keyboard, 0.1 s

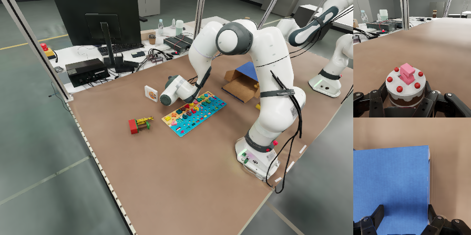R 691 635 1113, -17 97 -15, 73 22 65, 80. L 85 728 958, 30 38 88, 95 0 -32, 67. Camera 752, 6 75 66, 100 -8 0

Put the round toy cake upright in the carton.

L> a1 r7 s3 x41
